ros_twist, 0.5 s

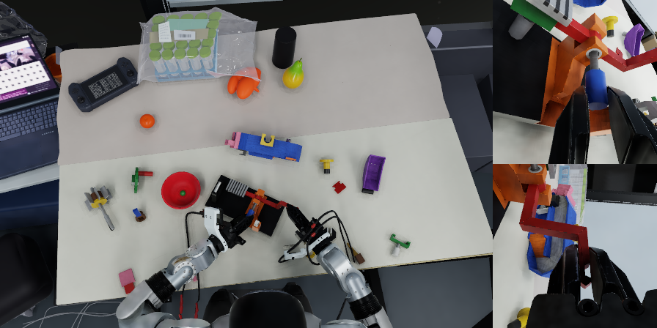R 293 -72 110, 81 58 -8, 3 9 100, 8. L 283 33 58, 64 -70 -32, -32 -62 71, 14. Camera 64 33 1021, 36 0 -93, -1 -100 -1

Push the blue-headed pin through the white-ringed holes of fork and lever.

right_twist: {linear: {x: 0.000, y: 0.000, z: 0.000}, angular: {x: 0.00, y: 0.00, z: 0.00}}
right_gripper: {position: 0.000}
left_twist: {linear: {x: 0.023, y: -0.011, z: 0.000}, angular: {x: 0.00, y: 0.00, z: 0.00}}
left_gripper: {position: 0.000}
